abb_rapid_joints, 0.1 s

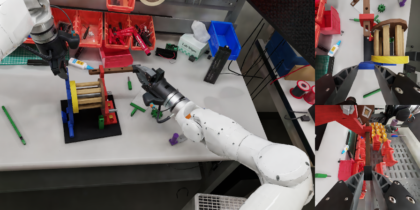R joints 17 -46 -50 -85 8 -13 -37, 647 -72 176, 69 72 1, 1 -1 100, 18. L joints -32 -75 55 -36 -67 23 -86, 580 172 185, 6 -22 -97, -96 -28 1, 34. Camera -15 -8 858, 60 -15 -79, 0 -98 18
T_ROB_R: MoveAbsJ [16.8,-45.5,-49.6,-85.0,8.1,-13.1,-37.2], vmax, fine, tool0;
T_ROB_R: g_MoveTo 17.6;
T_ROB_L: MoveAbsJ [-31.6,-75.4,55.1,-35.7,-67.5,22.7,-86.1], vmax, fine, tool0;
T_ROB_L: g_MoveTo 34.0;

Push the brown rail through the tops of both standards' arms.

T_ROB_R: MoveAbsJ [16.9,-45.9,-49.4,-86.0,8.4,-12.1,-37.0], vmax, fine, tool0;
T_ROB_R: g_MoveTo 0.0;
T_ROB_L: g_MoveTo 0.0;
